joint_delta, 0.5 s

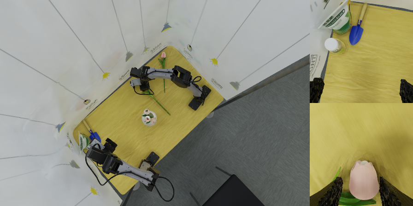R joints 23 124 92 -54 -14 -27, 377 -108 34, -2 25 -97, 76 -63 -18, 49. L joints 13 77 99 -85 6 11, 271 359 318, 45 1 -89, 1 -100 -1, 94. Camera 65 137 1533, 11 -14 -98, -78 -62 0

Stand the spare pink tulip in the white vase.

R441341371543535674501
